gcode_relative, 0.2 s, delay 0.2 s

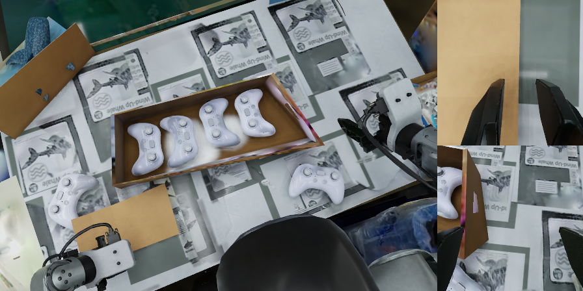R 255 -269 173, 73 13 -67, 15 -99 -2, 80. L 150 233 29, 7 -53 -85, -100 -4 -5, 27. Camera 113 56 771, 26 -9 -96, -30 -95 0

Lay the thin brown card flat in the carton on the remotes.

T1 G91 G1 X0.0 Y0.0 Z0.0 A0.0 B0.0 C0.0 S81.8
T2 G91 G1 X-0.1 Y0.5 Z-4.3 A0.0 B0.0 C0.0 S27.9
